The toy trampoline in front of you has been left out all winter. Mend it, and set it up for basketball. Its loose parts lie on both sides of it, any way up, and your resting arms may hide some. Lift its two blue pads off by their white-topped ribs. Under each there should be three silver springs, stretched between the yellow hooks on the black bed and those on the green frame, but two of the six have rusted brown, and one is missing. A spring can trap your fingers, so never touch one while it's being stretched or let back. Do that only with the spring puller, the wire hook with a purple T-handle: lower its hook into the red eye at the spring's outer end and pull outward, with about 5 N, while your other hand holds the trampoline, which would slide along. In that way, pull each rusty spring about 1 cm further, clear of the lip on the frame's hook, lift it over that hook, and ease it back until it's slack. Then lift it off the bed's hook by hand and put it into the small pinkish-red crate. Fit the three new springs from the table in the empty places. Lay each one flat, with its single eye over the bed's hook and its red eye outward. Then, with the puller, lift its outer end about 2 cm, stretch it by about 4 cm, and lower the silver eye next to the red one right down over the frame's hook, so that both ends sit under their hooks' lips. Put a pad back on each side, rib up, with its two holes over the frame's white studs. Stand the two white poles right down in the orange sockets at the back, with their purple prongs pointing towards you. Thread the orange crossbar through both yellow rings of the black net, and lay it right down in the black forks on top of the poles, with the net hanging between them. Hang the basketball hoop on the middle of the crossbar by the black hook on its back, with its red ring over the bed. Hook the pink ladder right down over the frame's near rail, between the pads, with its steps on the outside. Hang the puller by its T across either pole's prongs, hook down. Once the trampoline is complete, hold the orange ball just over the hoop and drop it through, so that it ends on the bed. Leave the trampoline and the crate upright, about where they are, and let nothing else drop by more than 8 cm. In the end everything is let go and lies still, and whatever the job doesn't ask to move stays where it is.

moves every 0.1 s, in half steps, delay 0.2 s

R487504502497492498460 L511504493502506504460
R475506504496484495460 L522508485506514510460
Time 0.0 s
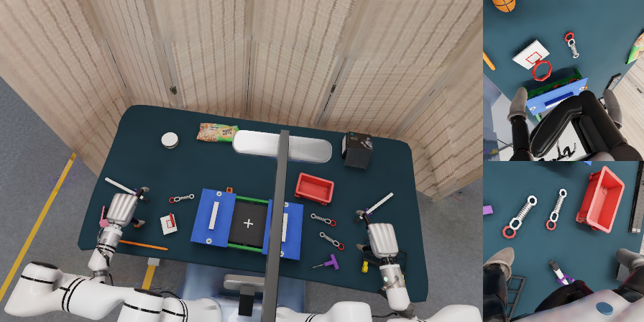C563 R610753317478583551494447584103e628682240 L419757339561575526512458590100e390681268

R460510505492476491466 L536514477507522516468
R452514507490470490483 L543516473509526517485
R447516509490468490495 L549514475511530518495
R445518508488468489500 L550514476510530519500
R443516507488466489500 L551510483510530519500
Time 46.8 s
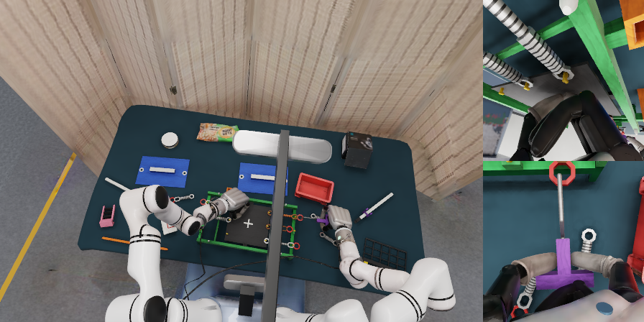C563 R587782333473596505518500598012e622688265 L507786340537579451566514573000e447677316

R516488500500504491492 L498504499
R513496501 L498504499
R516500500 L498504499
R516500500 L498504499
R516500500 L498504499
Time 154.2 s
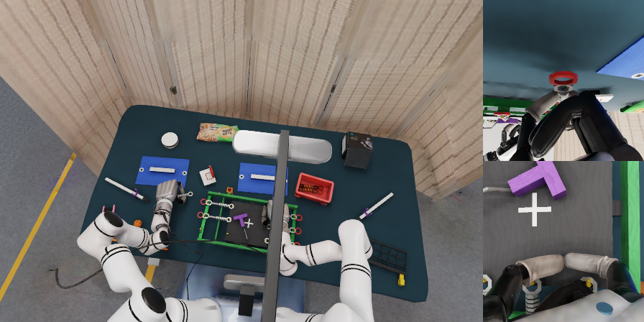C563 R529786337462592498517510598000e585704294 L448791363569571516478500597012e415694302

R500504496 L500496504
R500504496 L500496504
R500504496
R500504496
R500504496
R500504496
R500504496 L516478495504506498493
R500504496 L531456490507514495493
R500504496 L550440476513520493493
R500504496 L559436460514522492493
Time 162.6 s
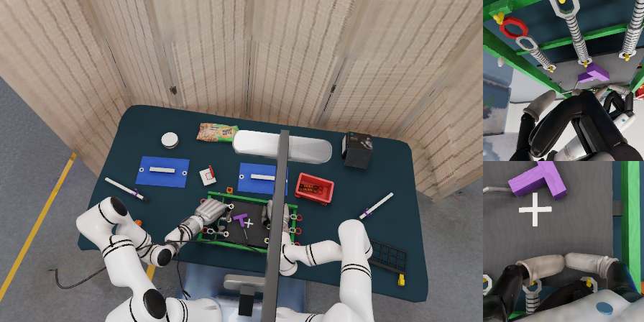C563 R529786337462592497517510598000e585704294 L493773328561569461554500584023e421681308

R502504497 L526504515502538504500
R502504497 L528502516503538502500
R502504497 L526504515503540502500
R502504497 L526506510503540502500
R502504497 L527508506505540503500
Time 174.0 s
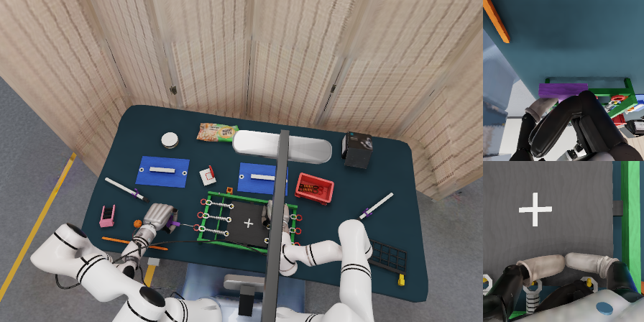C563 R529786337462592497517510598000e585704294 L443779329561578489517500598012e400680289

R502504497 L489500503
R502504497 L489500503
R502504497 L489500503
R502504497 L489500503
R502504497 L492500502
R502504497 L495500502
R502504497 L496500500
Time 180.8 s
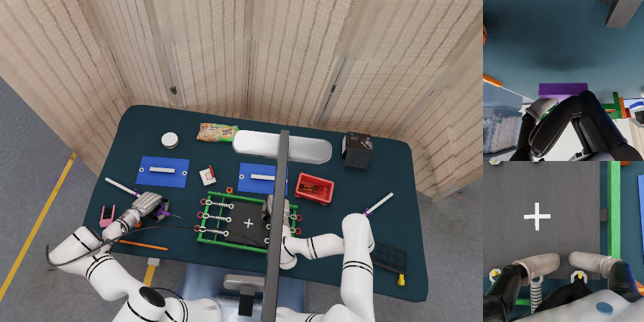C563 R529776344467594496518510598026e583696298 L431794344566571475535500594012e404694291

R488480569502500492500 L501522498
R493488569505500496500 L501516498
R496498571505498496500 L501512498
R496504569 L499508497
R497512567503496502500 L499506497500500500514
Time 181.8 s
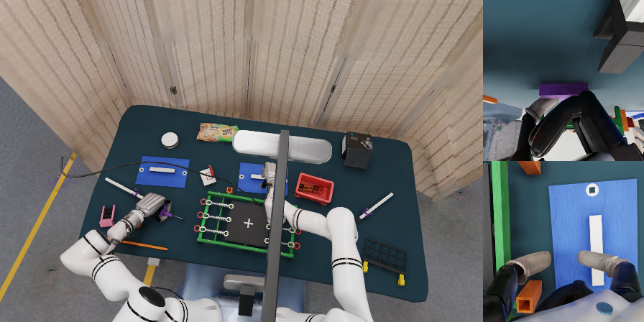C563 R530780377471596501515503599028e573696300 L431798344566571475535500594017e406700291

R510536535505494507500 L497486501
R507538529505494507500 L497478501
R505526516502496504500 L495466504
R498508503 L494458503
R495498502 L493460505
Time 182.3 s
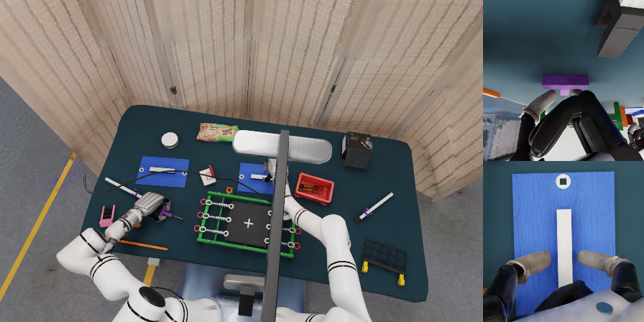C563 R534789385466594504512500599028e571704298 L430794344566571475535501594022e405695292

R497496501 L493468505
R497496501 L509474526506498506508
R499496502 L523478545510494510508
R504496505 L526474563513490514505
R502496504 L519476568512488516500
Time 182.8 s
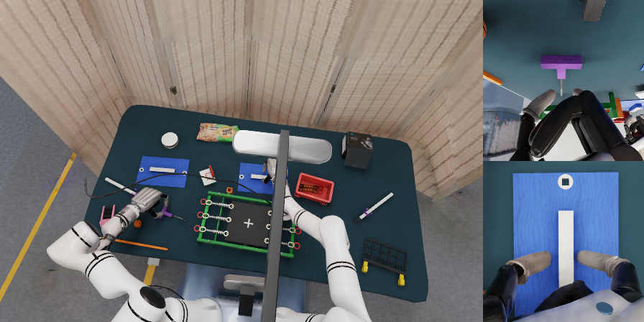C563 R532789385466594503510501599028e571705297 L431786349563575479534498594027e405687295

L517478560509488512500
L503484559508488518500
L490488566509486526500
L494488552506490517500
L491496548504490518500
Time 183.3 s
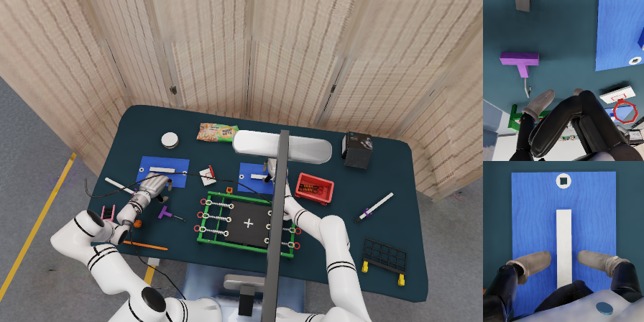C563 R533789385466594503511500599028e571705297 L432782367547588493525494597027e410681300

L476504558504488530500
L491500541503492515500
L493504537500492516500
L478514547501490531500
L486514557502488533500
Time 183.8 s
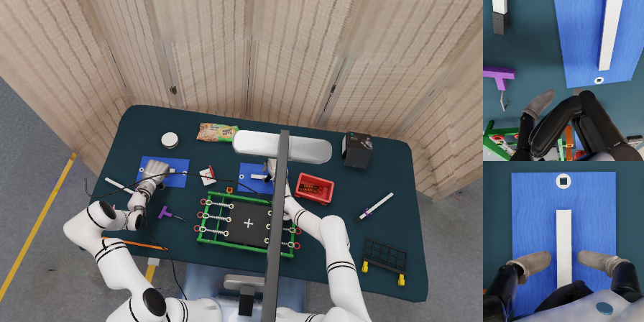C563 R533789385466594503511500599028e571705297 L426782377530595498519496598027e417681306

L490518547499490530500
L498514531500494516500
L500514525501496514500
L494514522499494518500
L500514521498496515500
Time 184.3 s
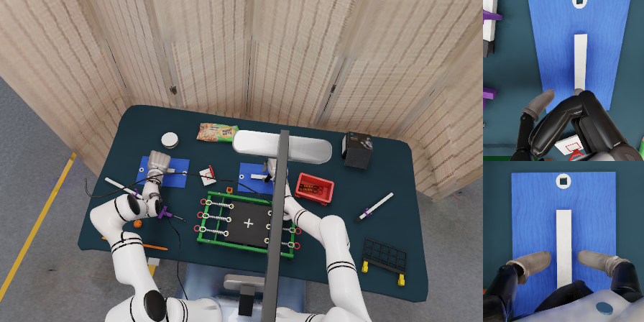C563 R533789385466594503511500599028e571705297 L422785388506600501512498599027e429685311

L501512519499496511500
L500510512501498507500
L502508508500498504500
L498510508499498506500
L500510509501498507500
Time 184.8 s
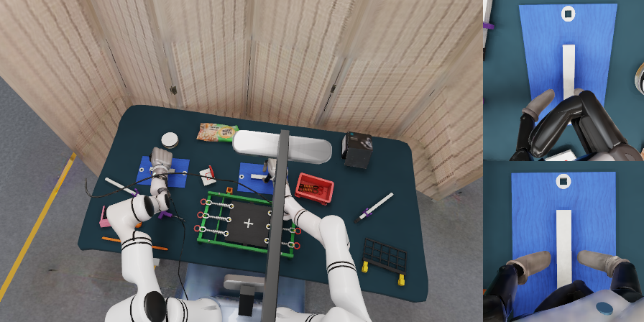C563 R533789385466594504511500599028e571704298 L421787393496600501509499600027e436690313

L501512507501498507500
Re495492504 L502510505
Re495492504 L502506504
L500504500
L499504497
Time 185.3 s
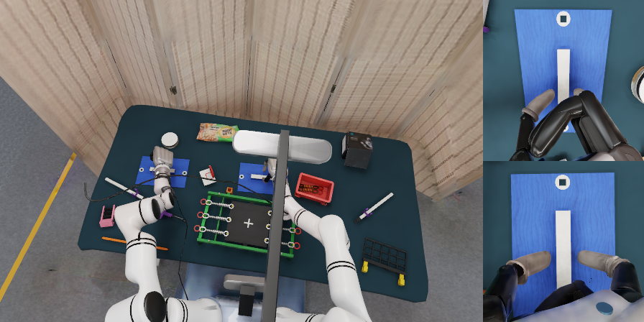C563 R533789386466594504511500599028e571704298 L421788395492600502508499600027e439693313

L499504497
hold
hold
hold
hold
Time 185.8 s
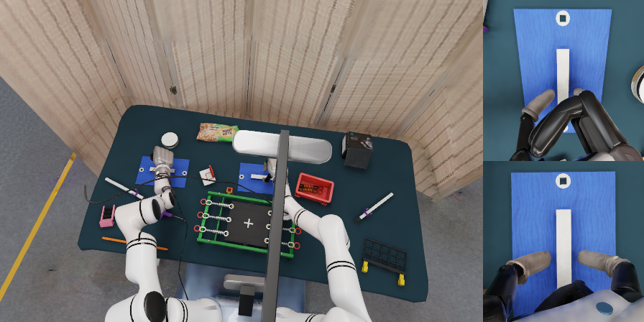C563 R533789385466594504511500599028e570704298 L421789394492600501508499600027e439695313

hold
R500512500 L498512499499500502500
R499524502 L498524499
R497536498 L499536497
R494538494 L499540497
R494530494 L499530497
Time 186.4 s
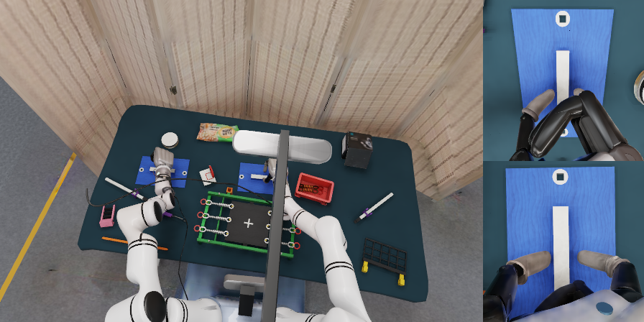C563 R533792386465594504511500599028e568706297 L421792395491600501508499600027e440698311

R496520495 L500522496
R497510498501498498491 L500508500500500500491
R497504498501498498491 L500504500500500500491
R497502498
hold
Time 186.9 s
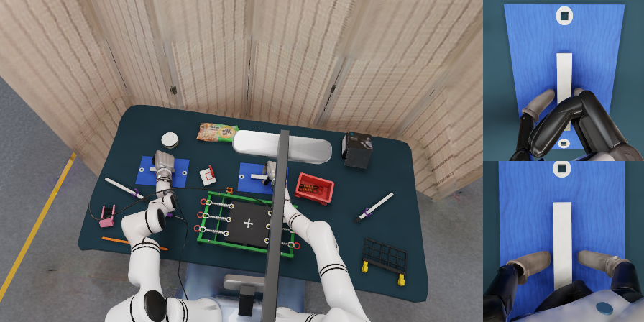C563 R533797386466594504511500599026e564710295 L421797394491600501508500600025e440704309

hold
hold
R499502497500500500478 L500500500500500500478
R500500500500500500478 L500500500500500500478
R502500501500500500487 L500500500500500500488
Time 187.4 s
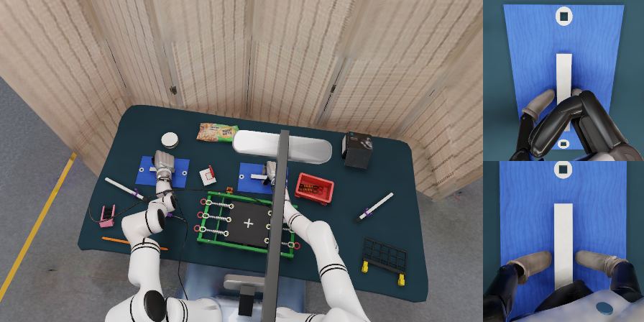C563 R532797385466594504510499599018e564710295 L420797394491600501508500600017e440704309

R503500499500500500487 L500500500500500500488
R501500498500500500487 L500500500500500500488
R500500500
hold
R500482500 L500482500
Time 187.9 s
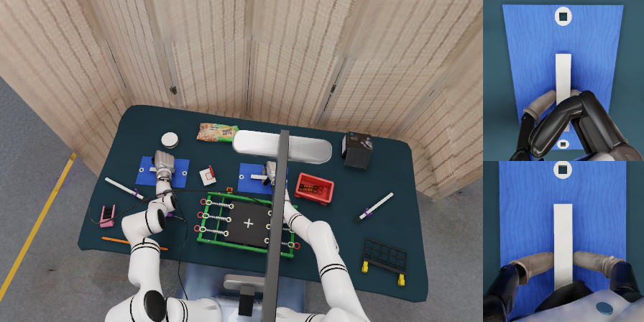C563 R533797385466594504510499599017e565709295 L420797394491600501508500600017e440703310

R498466499 L500464500
R506454506 L499450506
R512452507 L499444511
R509470505 L501466507
R506488506 L501484507
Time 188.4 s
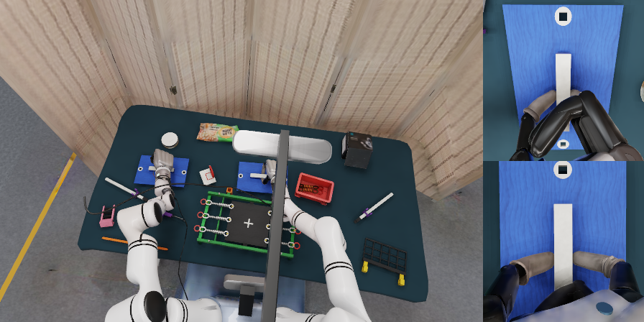C563 R532789385466594503509500600017e569705297 L421790393491600500508501600017e439697312

R503498502
hold
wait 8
R500484500 L509492492497510501490
R499466502 L521484484497520501490
R514448496503500499490 L528474479497530501490
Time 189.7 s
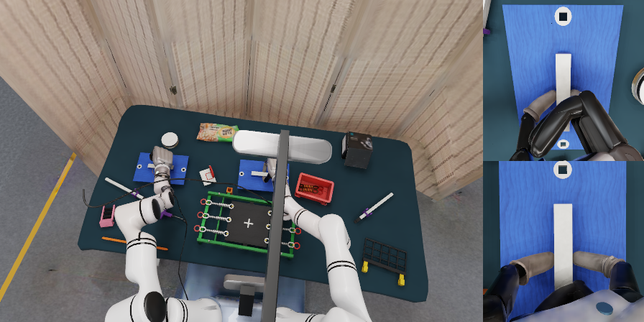C563 R532787385466594504510500600017e573701298 L422788393491600500510501599017e438691313

R524438490505496498490 L534468473497536501490
R545446482512494495490 L527470472496534502490
R556456474517492494490 L524474474498530503490
R555468471516490493490 L520478477499524502490
R557468472515488490490 L520480477497524501490
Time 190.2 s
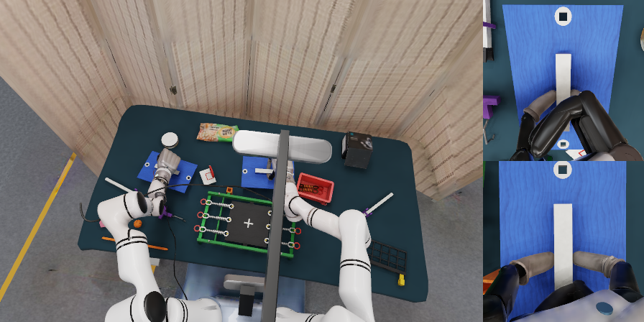C563 R540773380467594510504491599017e588694296 L431781386491600500539504592017e431680313

R556466470518486489490 L522480478497526501490
R560468467518486489490 L523478476497526501490
R539482480511492493490 L512488484500514500490
R537480479512492491490 L512486484500516500490
R541472468515484490490 L522484473497524501490
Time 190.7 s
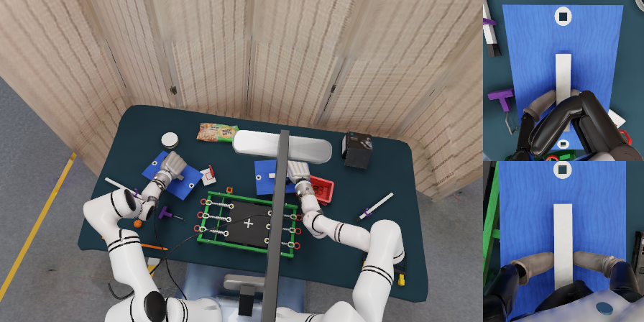C563 R551766374473594519494479598017e603691288 L437777382491600500555505583017e427674311

R552472469514486487490 L522482473497526501490
R547472469513480485490 L526480466498530499490
R537468463514472483490 L533476459498536499490
R534476464510470478490 L538476453498538499490
R520482468506468478490 L540478454500538500490
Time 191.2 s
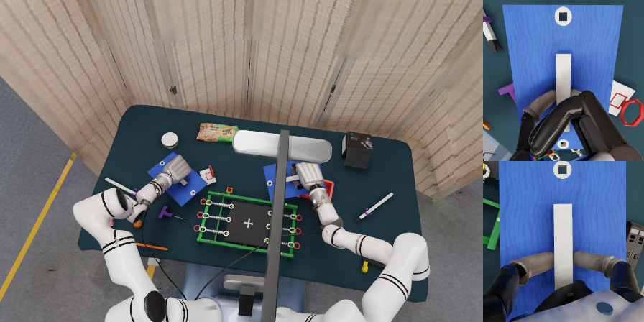C563 R561758367478594528475467591017e613687279 L444772374493600500574505567017e424669309

R502490469500466479490 L545482449501540498490
R495496472497466480490 L546484448501540498490
R487504474493466484490 L547492446501538498490
R487512474490466485490 L548496447502536497490
R493510484493478487490e492474514 L531500465499524497490
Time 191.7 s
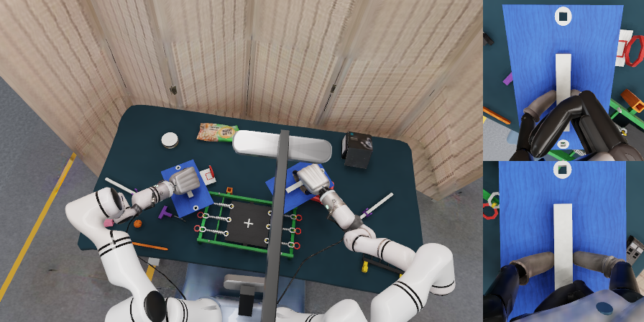C563 R560755358483597520444474579017e618677273 L457767360495600503594503535017e423666308

R492512482495478488490e484468523 L533504466501524498490
R483516472488474493490 L542506457503530499490
R488514480494476490490 L539508460501524498490
R488514480494476490490 L537512463501524498490
R486518472487476495490 L546516455504528498490
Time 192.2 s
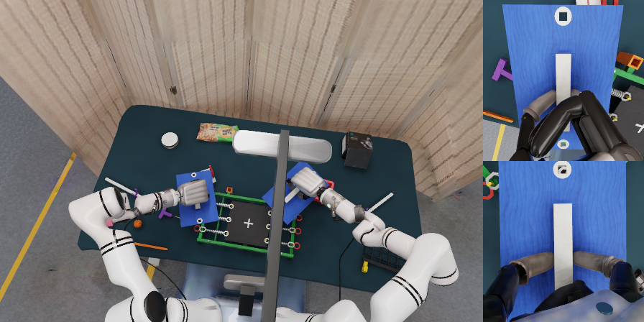C563 R557758353487599508428484568017e614670279 L467768351498600506599501513017e425668310

R490516476491478492490 L542516457501526498490
R489518471490476494490 L541518459501524498490
R486522464485472498490 L546524459505528498490
R487518470489478499490 L538522462501522498490
R486522464489476499490 L526520474500514500490
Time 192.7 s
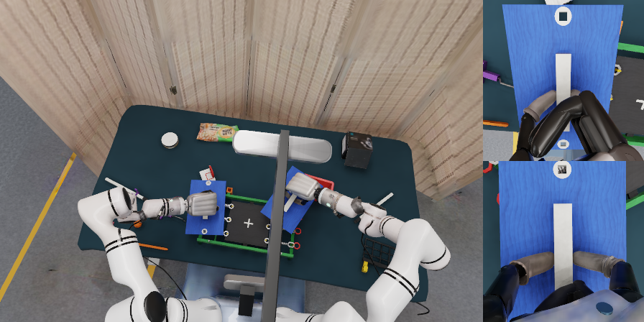C563 R554762346488599495417493555017e608668285 L476772342500600509600500492017e427672311

R484528454482470499490 L522524481503512499490
R485532445479466500490 L516518484500508500490
R484530447483468502490 L505508491
R490522465488478500490
R491518472490484501490
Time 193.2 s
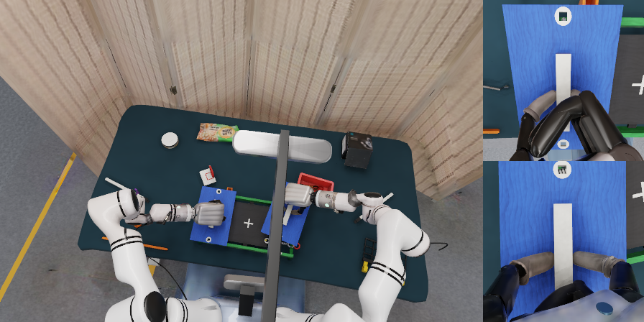C563 R551768335491597478406499534017e601672292 L481775338502599510599500483017e429676312

R493518475492486502490
R492520473492486502490
R494516478493488501490
R495512484495492502490
R497510489496494500490
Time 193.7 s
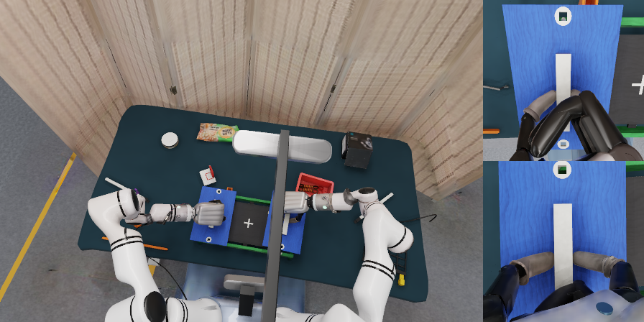C563 R550772329493595470402500522017e597680295 L481775338502599510599500483017e430676312

R497512489496496500490
R498514492497494501490
R497512489497494501490
R497514489
R498508492
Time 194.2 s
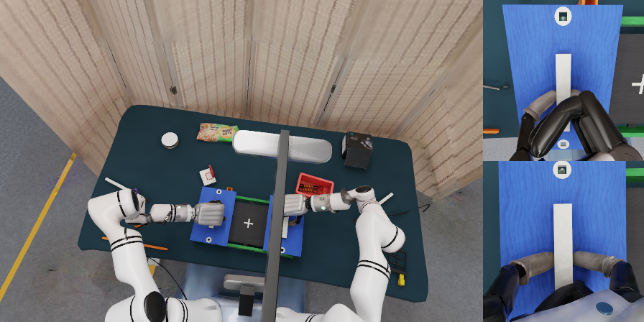C563 R549774327494594467402500518017e595684296 L481775338502600510599500483017e430676312

R499506497
hold
hold
hold
hold
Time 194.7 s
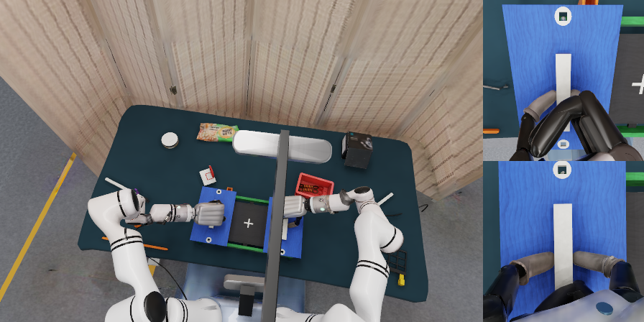C563 R549775326494594467402500517017e594685296 L481775338502600510599500483017e430676312

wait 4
R500504500499500502490 L502502501
R503506499 L501506503499500497490
R500510496 L501510503
R499510497 L502512501
R498506496 L504506498
R499508497 L503506499
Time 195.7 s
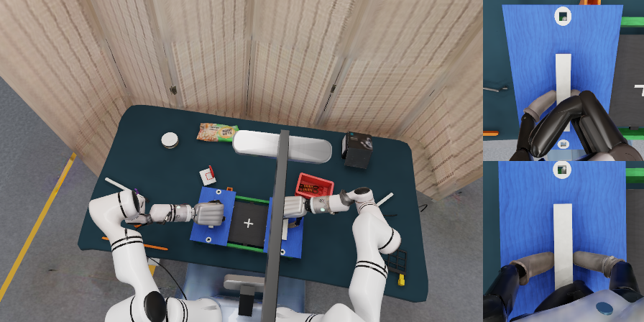C563 R549777326494594467402500518017e594688295 L481778338502600509599500483017e429678312

R501512498 L504510500
R501508498 L504506500
R501506498 L503504502
R501506498 L502504504
R501506498 L502502501
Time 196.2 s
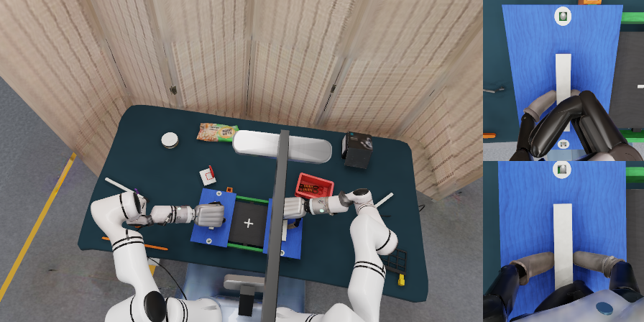C563 R549779326493594466402499517017e594690295 L481780338502600509599499483017e429681312

hold
hold
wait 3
R502500501500500500514 L502498501500500500514
R502498501500500500509 L502498501500500500509
R502496501500500500519 L501494498500500500519
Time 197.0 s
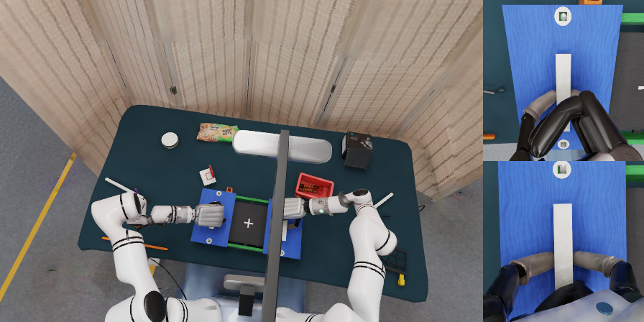C563 R549780326493594466402499517017e594690295 L481780338502600509599499483017e429681312

R501492503500502500514 L499492497500500500514
R500482504500502500509 L498482499500500500508
R499472506 L499476497
R500462509 L498466496
R500458509 L496460495
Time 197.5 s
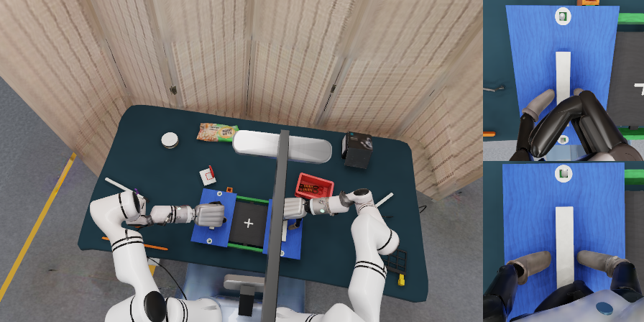C563 R549777326494594466402500518028e594687295 L482777337503600509599498483027e429678312

R499460511 L495464497
R500466509 L495470497
R479466516500506509512 L481486505497492501532
R460464521500510516512 L466498515494484499532
R449456526500514521507 L451504521491478500517
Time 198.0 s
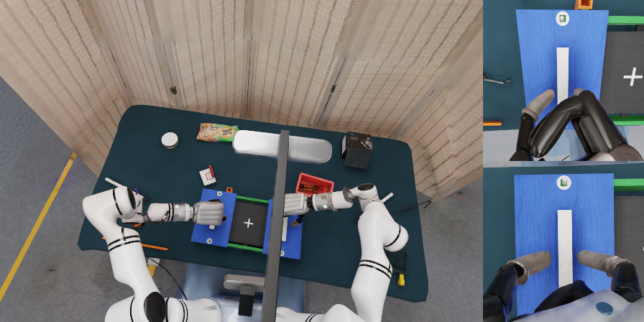C563 R547767328490593466402497520034e595680296 L480769337504600508599498487048e427671311

R449454529499516522500 L445504524491474500505
R455456532498516520500 L450504523492476498500
R462454531499518518500 L449506522492476498500
R463446537501520519500 L444506521492474498500
R470450536500520516500 L447506521492476498500
